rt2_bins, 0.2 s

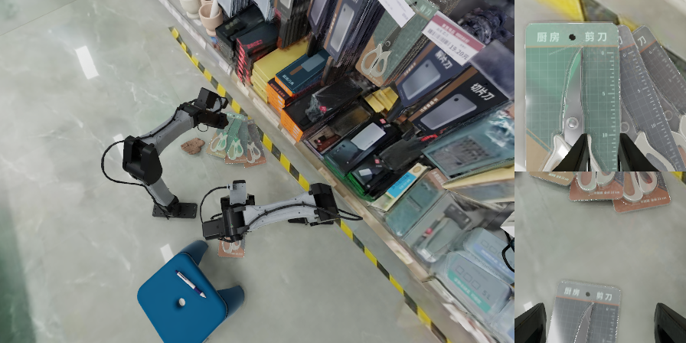R 36 -3 192, 63 14 -77, 13 -99 -7, 69. L 399 97 117, 37 -32 -87, -32 -92 20, 20. Camera -108 -102 957, 31 4 -95, 5 -100 -3

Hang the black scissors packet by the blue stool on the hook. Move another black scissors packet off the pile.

0 105 141 102 120 145 120 68 128 128 109 128 128 128 202
